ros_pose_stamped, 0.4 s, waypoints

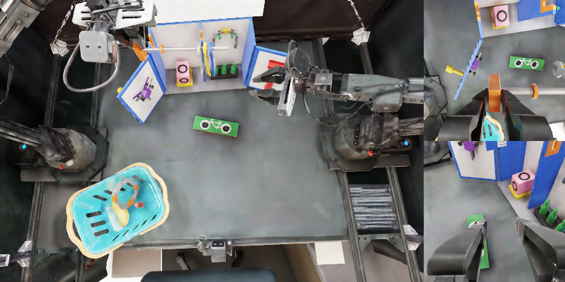R 116 -112 237, 28 87 -41, 95 -32 -3, 30. L 166 167 359, -2 -10 -99, -11 -99 10, 14. Camera -182 14 814, 25 -1 -97, -5 -100 -1
right_pose: {position: {x: 0.1155, y: -0.1117, z: 0.2374}, orientation: {x: -0.688, y: -0.481, z: -0.433, w: 0.328}}
right_gripper: {position: 0.0296}
left_pose: {position: {x: 0.1662, y: 0.1675, z: 0.3593}, orientation: {x: 0.997, y: -0.053, z: -0.009, w: 0.052}}
left_gripper: {position: 0.0136}

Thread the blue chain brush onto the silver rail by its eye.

right_pose: {position: {x: 0.1446, y: -0.1119, z: 0.2438}, orientation: {x: -0.750, y: -0.476, z: -0.374, w: 0.268}}
right_gripper: {position: 0.0306}
left_pose: {position: {x: 0.1960, y: 0.1934, z: 0.3732}, orientation: {x: 0.999, y: -0.021, z: -0.003, w: 0.035}}
left_gripper: {position: 0.0000}
